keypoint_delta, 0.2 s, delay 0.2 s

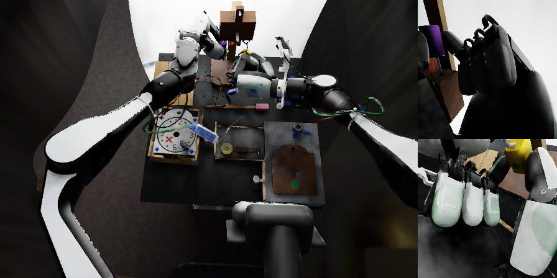R 105 664 503, -16 59 79, 98 -3 21, 21, tips 40 94 67, 43 51 75, 23 76 1, 39 72 -12, 53 71 -25. L 40 648 534, 90 34 26, -28 0 96, 18, tips 34 -94 74, 36 -54 81, 15 -76 10, 30 -76 -4, 44 -76 -15. Camera 784, 0 93 36, 100 0 0

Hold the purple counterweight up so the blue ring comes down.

R499497502524497508483497499t500501500i500500500l500500501 L500500500505500483495500517
